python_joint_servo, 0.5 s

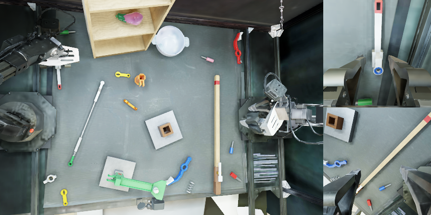R joints -6 -48 42 0 72 46, 13 -268 220, 5 39 -92, 64 -72 -27, 62. L joints 59 -7 52 8 43 -43, 205 364 20, 6 6 -100, -10 99 6, 38. Camera -4 200 850, 6 -26 -96, -1 -97 26
right.servo_j([-0.109, -0.845, 0.730, 0.003, 1.257, 0.795])
right.gripper.move(0.062)
left.servo_j([1.029, -0.114, 0.915, 0.139, 0.748, -0.748])
left.gripper.move(0.038)

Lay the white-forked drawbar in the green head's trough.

right.servo_j([-0.108, -0.843, 0.731, 0.002, 1.257, 0.796])
left.servo_j([1.028, -0.115, 0.915, 0.139, 0.746, -0.752])
left.gripper.move(0.006)
